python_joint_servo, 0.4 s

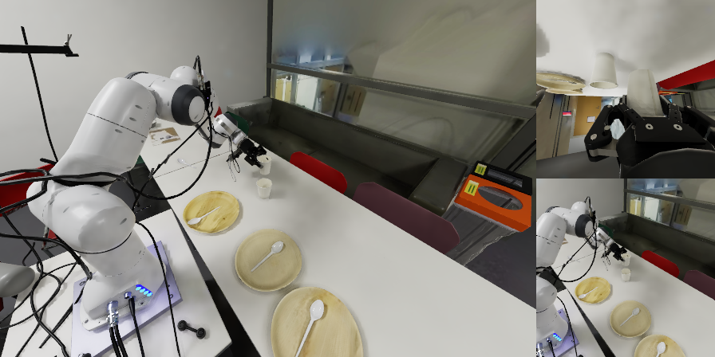R joints 25 46 12 -88 -67 101 136, 648 201 133, 35 -76 -55, 92 40 3, 70. Camera 152 -455 681, 49 62 -62, 80 -60 2
arm.servo_j([0.435, 0.801, 0.216, -1.538, -1.174, 1.769, 2.377])
arm.gripper.move(0.070)

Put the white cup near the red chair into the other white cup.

arm.servo_j([0.429, 0.798, 0.217, -1.533, -1.143, 1.766, 2.342])
